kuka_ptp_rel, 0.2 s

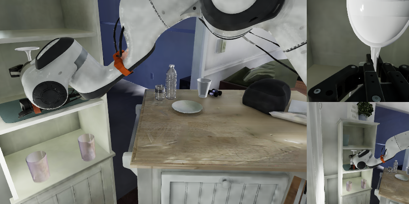R joints 9 40 18 -81 -131 129 130, 868 240 328, 97 -23 0, 23 97 -1, 10. Camera 87 479 496, 61 -68 -40, -74 -67 0

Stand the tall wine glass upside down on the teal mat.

PTP_REL {A1 -0.04, A2 -0.15, A3 0.02, A4 -0.21, A5 0.00, A6 -0.01, A7 0.06}
GRIP(0.1)
